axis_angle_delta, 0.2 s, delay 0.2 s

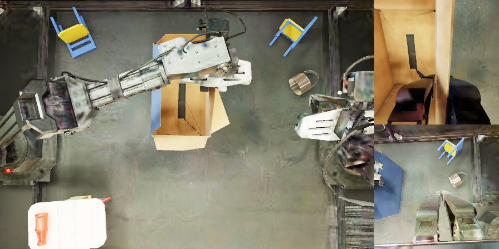R 107 -267 245, 66 12 -74, 8 -99 -9, 0. L 151 -57 151, 0 1 -100, -1 -100 -1, 3. Camera -11 -10 848, 10 1 -99, 1 -100 -1

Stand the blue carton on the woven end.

right position: 0.0 0.0 0.0
left position: 0.3 0.3 -0.3; rotation: -0.72 -0.57 0.40 0.8; gripper: 0.0
